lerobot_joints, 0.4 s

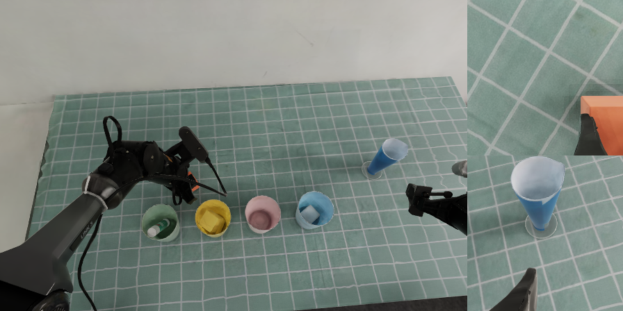R joints -15 49 -39 1 43 -1, 236 -358 174, 62 -19 -77, -27 -96 2, 100. L joints -20 101 -68 -14 47 45, 347 130 56, 15 -25 -95, -85 -53 0, 28. Camera 95 41 694, 43 -3 -90, -7 -100 0
{"right_j1.pos": -15.0, "right_j2.pos": 48.7, "right_j3.pos": -38.9, "right_j4.pos": 0.7, "right_j5.pos": 43.1, "right_j6.pos": -0.8, "right_grip.pos": 99, "left_j1.pos": -19.6, "left_j2.pos": 101.3, "left_j3.pos": -68.3, "left_j4.pos": -14.4, "left_j5.pos": 46.6, "left_j6.pos": 45.4, "left_grip.pos": 28}

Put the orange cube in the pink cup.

{"right_j1.pos": -15.0, "right_j2.pos": 48.7, "right_j3.pos": -38.9, "right_j4.pos": 0.7, "right_j5.pos": 43.1, "right_j6.pos": -0.8, "right_grip.pos": 100, "left_j1.pos": -36.7, "left_j2.pos": 95.4, "left_j3.pos": -82.6, "left_j4.pos": -4.6, "left_j5.pos": 64.2, "left_j6.pos": 18.1, "left_grip.pos": 25}
